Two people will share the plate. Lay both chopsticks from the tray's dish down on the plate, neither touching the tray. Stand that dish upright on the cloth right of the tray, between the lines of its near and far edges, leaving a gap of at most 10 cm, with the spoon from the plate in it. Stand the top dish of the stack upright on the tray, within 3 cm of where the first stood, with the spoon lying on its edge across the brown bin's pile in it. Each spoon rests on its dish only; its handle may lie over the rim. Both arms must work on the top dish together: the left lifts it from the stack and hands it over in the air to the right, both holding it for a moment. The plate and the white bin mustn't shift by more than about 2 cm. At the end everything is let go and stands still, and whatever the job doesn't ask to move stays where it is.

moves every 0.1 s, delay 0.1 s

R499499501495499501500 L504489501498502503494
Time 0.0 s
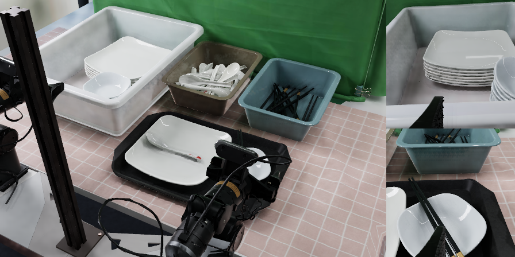C538 R531668426546529584587500452100 L401657500546515587588504453100

R497498502490497503500 L508479501497504507494
R495495506480494506486 L519459507494508513484
R494493509472492507486 L529446512493513518487
R495495517465488509481 L546439524491516523478
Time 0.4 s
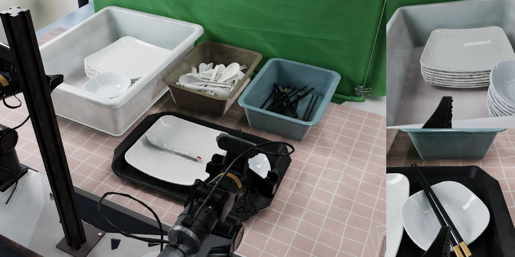C538 R530667427542543580589499455090 L404649501549524584585510448085

R496498522460485509487 L558439534490518526483
R497506529458483510481 L571454542491519529476
R497511533458482511487 L579468545492519529483
R496519534460482512483 L587487543493519529486
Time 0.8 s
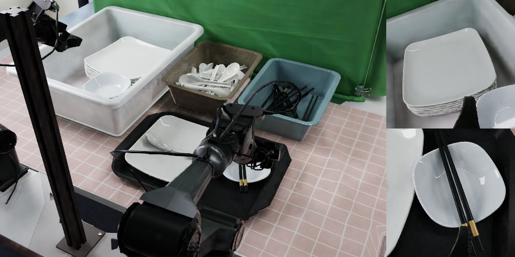C538 R529667434524579557596492472066 L424629513554547569568524430055

R496523533462482512489 L590498541494518528493
R496523526470485510489 L591515535495518527492
R495521520477488508494 L590527529496517526494
R496514512485492506500 L587541520497517524492
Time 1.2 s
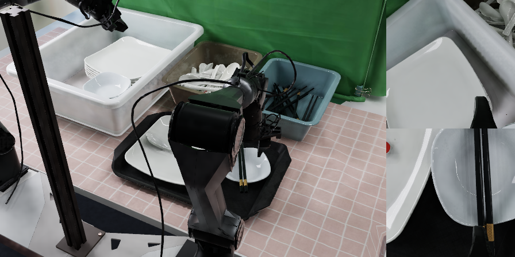C538 R529675445505597523600497492049 L454630528548570553542535416041

R496509507491495504500 L584550513497517523495
R497504503495497502500 L573554504497515521494
R497501501498498501500 L562553498498513519500
R498499501 L543542495499510514500
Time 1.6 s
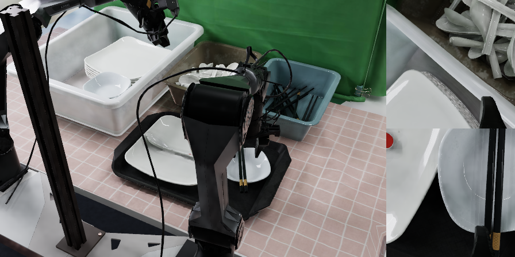C538 R528678447501599514600500497047 L482648533538583541516538409033

L530531495500507510500
L517517496501505506500
L511509496501503504500
L506503497
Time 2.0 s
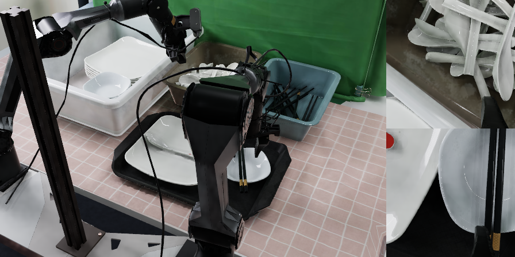C538 R528678448501599513600500497047 L491659532531587537505538408032

L504500497
L502499498
L502498498
L502498498
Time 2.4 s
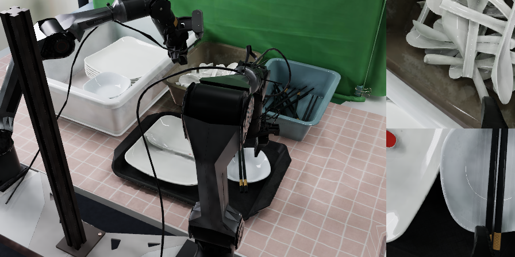C538 R528678448500599513600500498047 L492660532530588537504538408032

L502499498
L501499498
hold
hold
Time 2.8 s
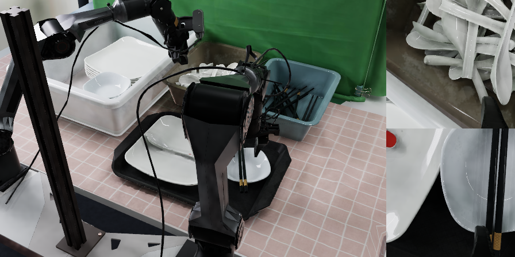C538 R528678448500599513600500498047 L493659532530588538504538408032

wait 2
R500508505500501500494 L501509503499500501500
R500515509500501500494 L502518506499500502500
R500525515500502500489 L504531510498500504492
R501531520501503500491 L505539515498500504492
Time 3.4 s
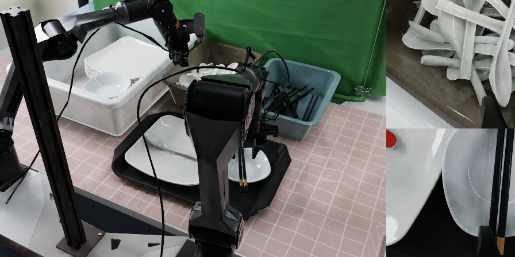C538 R528680449499599511600501499040 L493663532528589537502538407030

R501534518501503500495 L507538516498500503495
R501532513501503500500 L507533517
R501525508 L507522514
R501519505 L506513512
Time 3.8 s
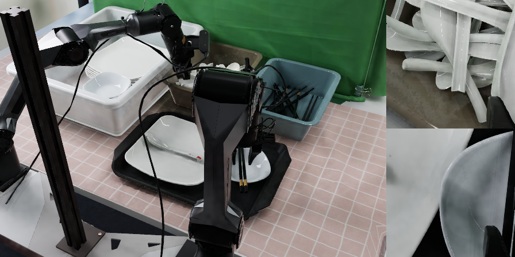C538 R528691454499599511600501497034 L494676535523591534499535406024

R501513503 L505507509
R500509501 L504503508
R500506500 L503501507
R500505500 L503500506
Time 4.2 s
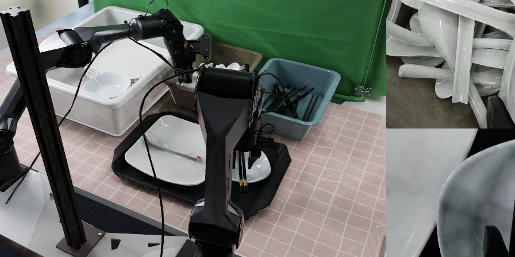C538 R528695455499599511600501497034 L495680536523591534499536407024

R500504500501501499467 L502499506500500498476
R500504500501501499467 L502499506500500498476
R500503500501501500482 L501500505500499498490
R501503499500501500490 L501502503
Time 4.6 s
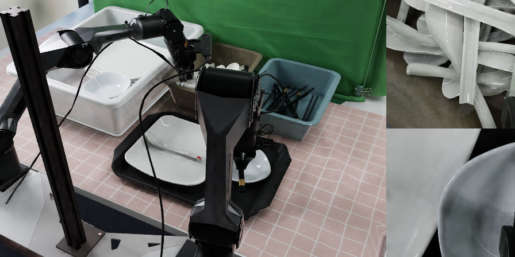C538 R528695455500599512600501497011 L496679537524591535499536407003

R501503499500501500490 L501500502
R501503499500501500490 L500500502
R500489499 L500489501
R500475499 L499479500500500499498
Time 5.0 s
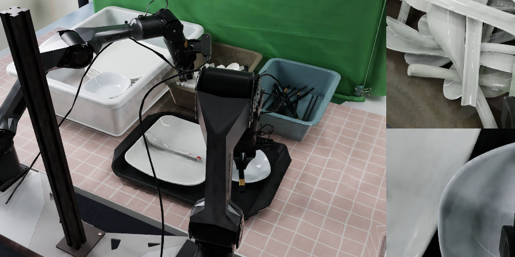C538 R528695455500599512600501497011 L496679538525590535499536407003

R486468500500490500490 L496465496500499496498
R473464503501479499490 L491457493499498495498
R458475504501467499490 L481446488497494491498
R451484505501461500490 L471440483494491487498
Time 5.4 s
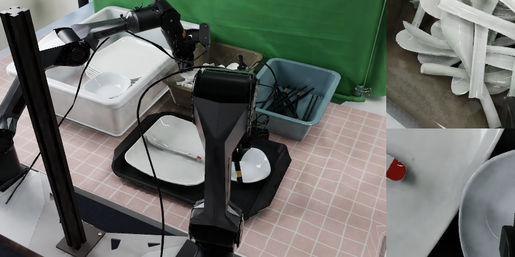C538 R522688456498599512600501509011 L496669537529589535503536407003

R447491505500457500490 L452451480488486486498
R445492506501456500490 L440463481483482486498
R445493505501456500490 L432477482479480487498
R445495505500457500490 L429485483477479488498
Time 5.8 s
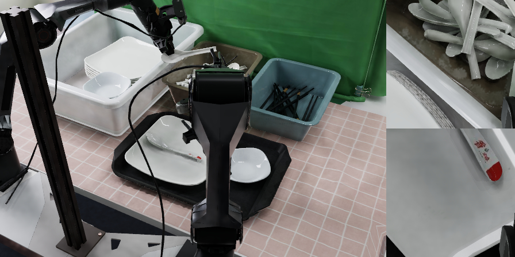C538 R505686458493599511584500554011 L480654532536589528523521405003

R452496504500462500490 L428492482477479488498
R459496504499467500490 L428495480477479488498
R473496502499478500490 L431505479477480488498
R483496501499486500490 L433513479478481487498
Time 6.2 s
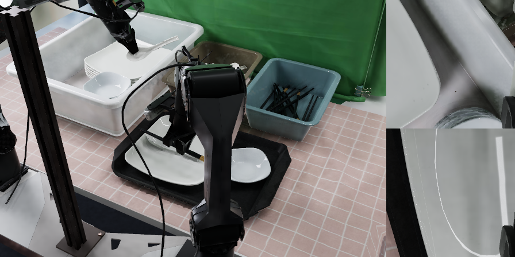C538 R489686460489599507555501583011 L455651527543589516548492413003

R492496500500493500490 L442520479481485488498
R497496500500496500490 L451522480484487489498
R499496500 L468516485489492492498
R499496500 L479510489493495495498
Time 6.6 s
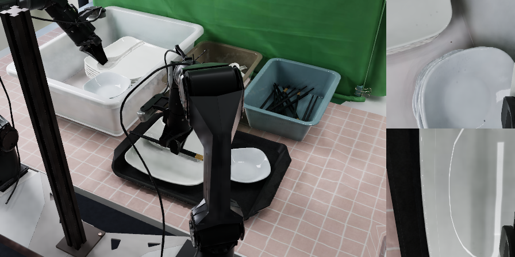C538 R486686460489599505549501587011 L435657521552585507563468429003

R499496500 L490504493497499497498
R499496500 L496501493
R499497500 L499500493
R500497500 L500500494
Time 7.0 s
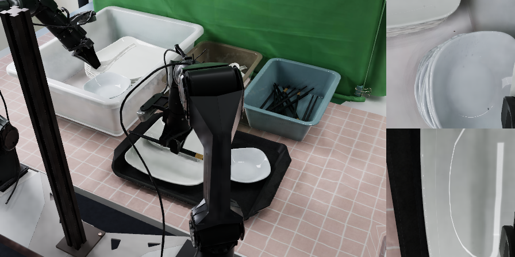C538 R486685460489599505548501588011 L431659520555584506564463433003

L500500494
L500500494
L500500495
L500500497
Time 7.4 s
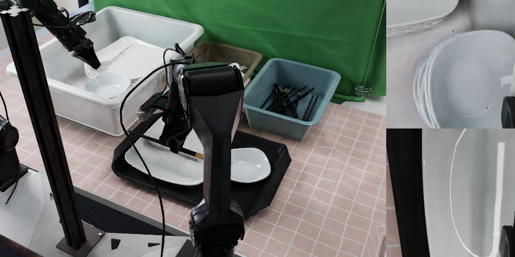C538 R486685460489599505547501588011 L431659520555583506564463432003

L500500498
hold
hold
hold
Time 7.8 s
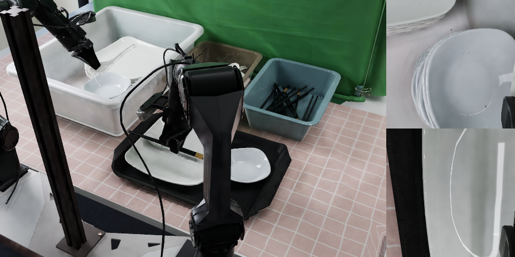C538 R486685460489599505547501588011 L431659519555583506563463432003

hold
R500508500 L501513500502501501498
R500516499 L502526501503502501498
R500525499 L502537502504502501498
R500532500 L504541505505501500498
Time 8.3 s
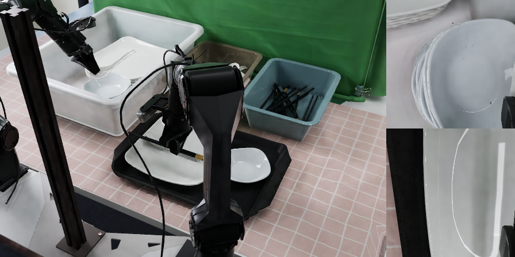C538 R486687459488599505547501588011 L431663518554584505562463431003

R500529500 L504534505504501500498
R500524500 L503525505
R500517500 L503515505
R500514500 L503511504
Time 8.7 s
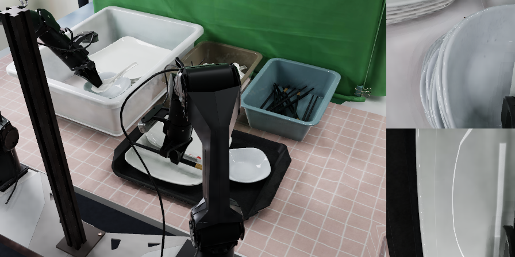C538 R486694459488599505547501588011 L431673518555583506561465429003

R501510500 L502508503
R501509499 L502506502
R501507499499500500516 L502505502500499501518
R501506498499500500516 L501504502500499501518
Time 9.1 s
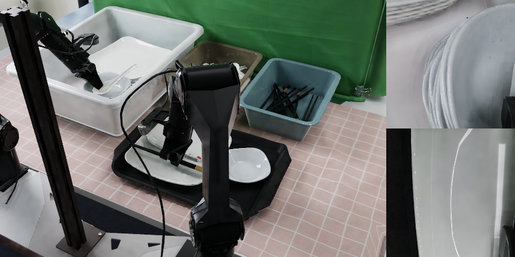C538 R486696460488599505547501588012 L431674518555583507561465429005

R501505498499500500513 L501503502500499501512
R501505498 L501504502
R502490500 L494495502499499501500
R504474502 L488486501497498501500
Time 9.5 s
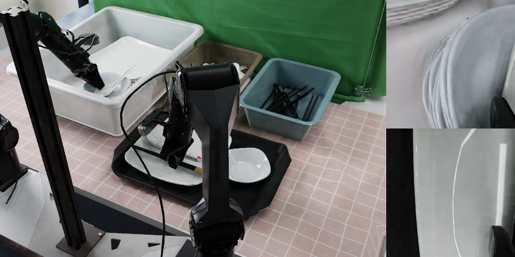C538 R486696459488599505547502588026 L431675519555583507561466429019

R519466518500500500505 L482484505489491500500
R536464531501500500505 L479484509482485500500
R538474530 L477492513479482500492
R532485522 L476501514478483501492
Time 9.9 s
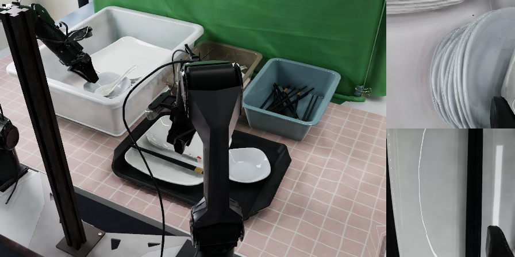C538 R492687466487599506547500588031 L426670521555583503568457441017

R518494510 L478508512485489501494
R509497503 L480510511492494501500
R504498500 L487507507497499501500
R503498499 L493503504
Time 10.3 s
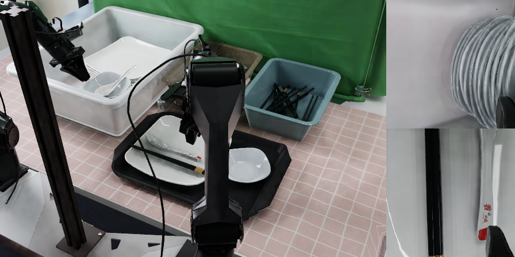C538 R497685471487599506546500589031 L420672524555583497575449458010

R502498500 L497501502
R502498500 L498500501
R502498500 L498500502
R502499500 L498500502
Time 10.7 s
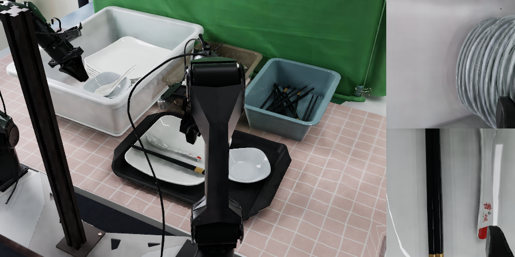C538 R498685471487599506546501589031 L419673525555583497575449458010

L498500501
hold
hold
hold
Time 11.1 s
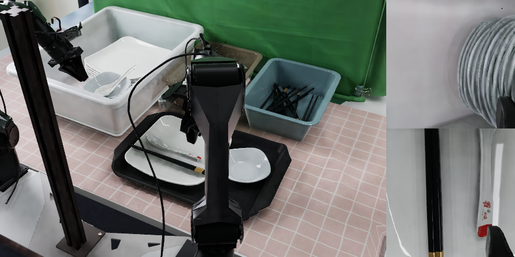C538 R498684471487599505546501589031 L419673525555584496575449457010

hold
R492511499 L502500501500501505500
R483521498500499500500 L505501501500503511500
R479532499 L507501501499504514500
R478539500 L508502500499504515500
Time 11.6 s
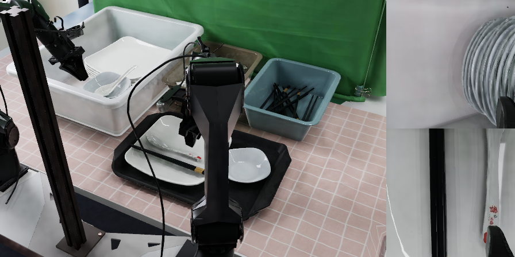C538 R496688470488599504546502589031 L419673526549587496577455455010

R485532501 L505502499499502510500
R490523502 L503501498499500505500
R494513502 L501501498
R495509501 L502500499
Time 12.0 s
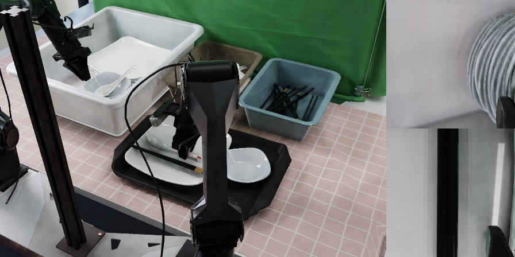C538 R492697470488599504545502589031 L420673526539592494580463453010

R496506500 L502500499
R496505499 L502500499
R496504499500500500470 L502500499
R496504499500500500470
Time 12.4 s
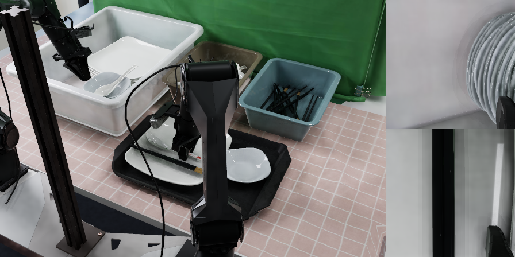C538 R492699470488599504545502589024 L420673526539592494580462453010

R496503499500500500484
R496503499500500500490
R496503499500500500490
R496503499500500500490
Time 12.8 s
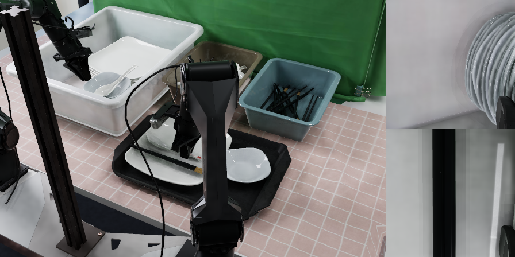C538 R492699470488599504545502589012 L420673526539592493580462453010

R497489499
R497475499
R506466493500513500490
R515460487500525500490
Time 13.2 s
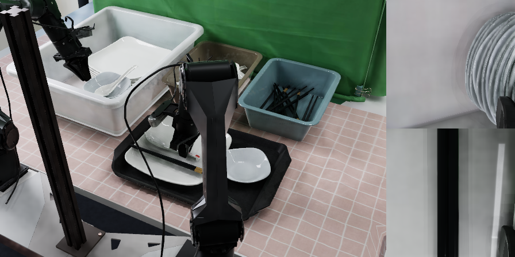C538 R491696470488599504547503588012 L420673526539592493580462453010

R526469478498543499490
R536479469496555498490
R543486464495564498490
R545488462495567498490
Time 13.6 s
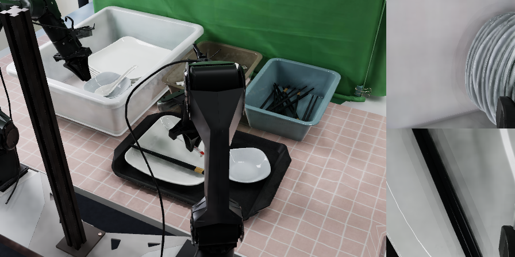C538 R498687463491599506581504558012 L420673526539592493580462453010

R545488463496568498490
R544488463496567498490
R538489467496559498490
R533490470497552498490
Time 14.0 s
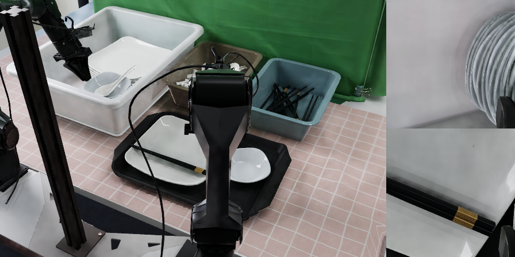C538 R511684452497600505599503486012 L420673526539592493580462453010

R525492477498537498490
R518494483498526498490
R512495489499516499490
R509496491499510499490
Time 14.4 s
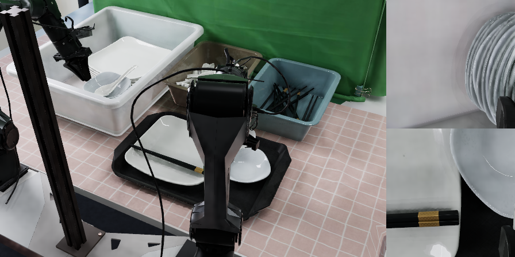C538 R518682446500600502585501447012 L420673526539592493580462453010

R507497493499506499490
R505497495500503499490
R504497496
R504497496
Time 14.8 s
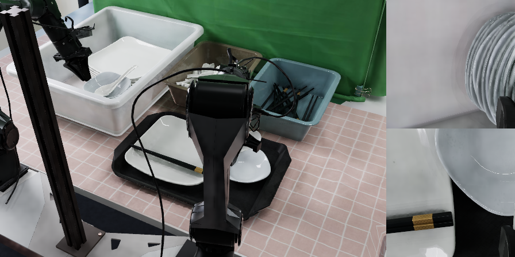C538 R519682445500600502582501442012 L420673526539592493580462453010

R503497496
R503498496
R503498497
R502499498
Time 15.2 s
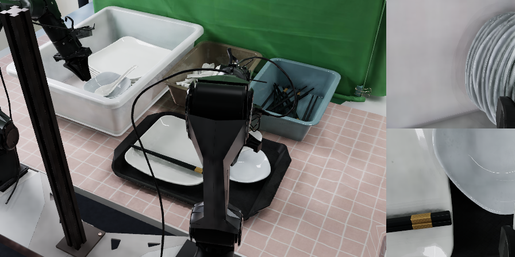C538 R520681444501600502581501442012 L420673526539592493580462453010

hold
hold
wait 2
R502506499496500502490 L502500501
R503512499492500505490 L505501503
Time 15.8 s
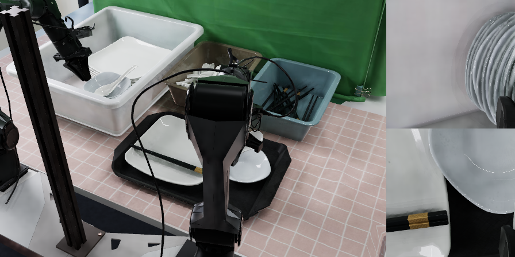C538 R520681444501600502581500441012 L420673526539592493580462453010

R502521499492500506490 L506502503
R500526502494499505490 L506503503
R498523504498499504490 L506504502
R498520504 L506504502
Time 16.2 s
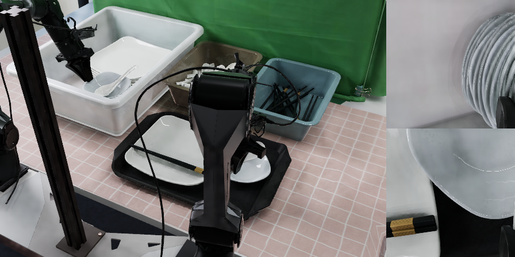C538 R522687442497600492581498441012 L422674526539592492580462453010

R498515504 L505505502
R498512504 L505505501
R498509504 L504504501
R498507504 L502504500
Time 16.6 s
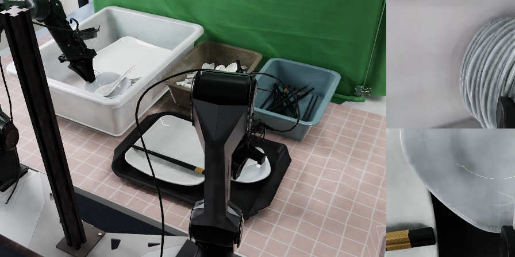C538 R522691442497600492581498441012 L423675526539592493580463452010

R498504504500500501514 L501503499
R498503503500500501514 L501503499
R498503503500500501510 L500503500499499500489
R498503504 L499504500499499500489
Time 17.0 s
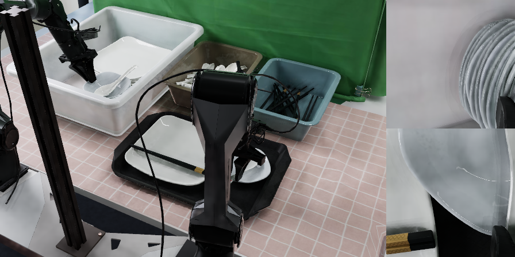C538 R522691442497600492581498441024 L424675526539592493580463452007

R499490503502503502500 L499503500
R501476501504505502500 L499503500
R511473495512518506500 L499502500
R518477487519530509500 L499502500
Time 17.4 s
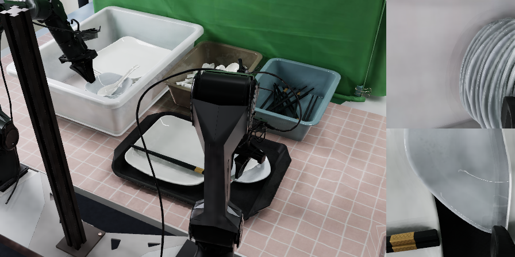C538 R523688443494600496578502437024 L424675526539592493580463453003

R523485483524538511500 L499502500
R525490483527541512500 L499502501
R523492488525536509500
R519493491522530507500
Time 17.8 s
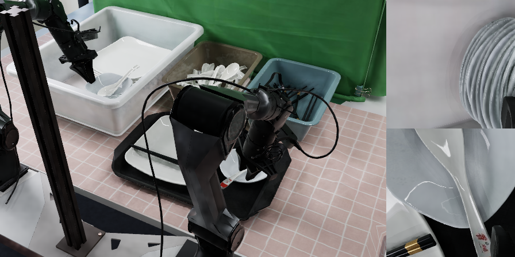C538 R530684437486596524543528414024 L424675526539592493580463453003

R513494495515520504500
R508495497510512502500
R504496500505506500500
R502498500503502500500
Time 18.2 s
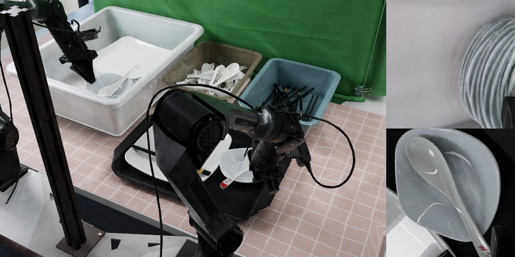C538 R534682435488590542519544412024 L424675526539592493580462453003

R501498500
hold
hold
hold
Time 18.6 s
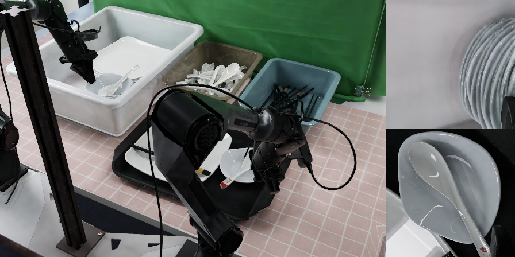C538 R535682435488589543518545412024 L424675526539592493580462453003

hold
hold
hold
hold
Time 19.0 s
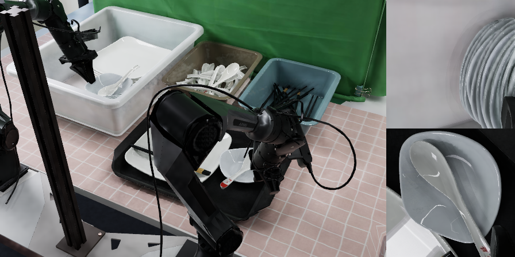C538 R535682435489589544519545413024 L424675526539592493580462453003

hold
R500510505 L500497500
R501520510500500499500 L500494500
R501528515 L500491499501500499498
R500532517 L500488499501499499498
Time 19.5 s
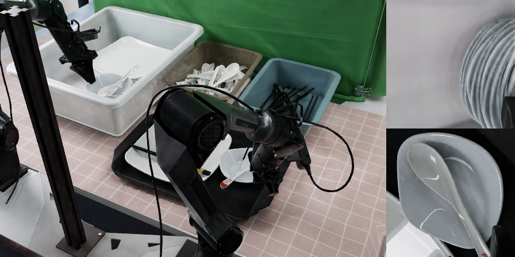C538 R535685436489589544518546413024 L424676526539592493580462453003

R500527515 L499484499502498499498
R499520511 L499480498503497498498
R500513507 L499476499504496498498
R499510504 L499475498505497497498
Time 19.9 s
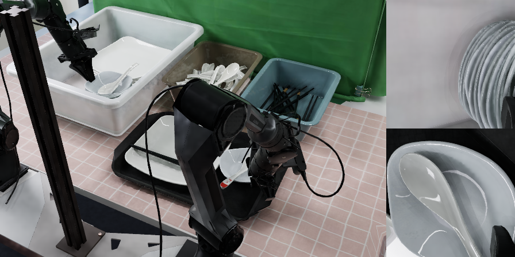C538 R534693440490589545518546413024 L424674526540592495581463455003

R499507503 L500476497504497497498
R498506502 L500477497504497497498
R499505501500499500477 L500482496503498498498
R499505501500499500477 L501486496
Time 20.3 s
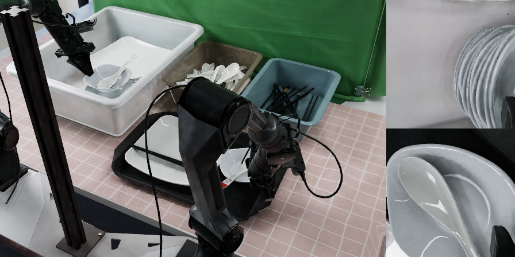C538 R534694441490589545518546413017 L423669526541591500582463456003

R499505501499499500490 L501489496
R499504500 L501491497
R499504500 L501491497
R499504500 L501490496
